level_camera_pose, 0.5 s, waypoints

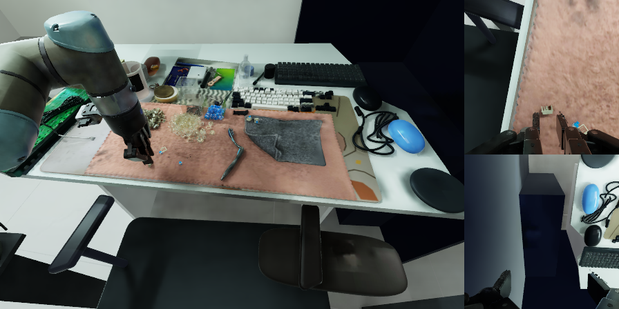R 681 63 375, 2 88 48, -100 0 6, 88. L -235 433 342, 1 100 0, -8 0 100, 22. Camera 482, -3 78 62, 100 3 0
R670516344502588548400500506088 L441608336501600500492500600022

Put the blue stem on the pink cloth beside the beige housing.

L452607335501600500548500588022
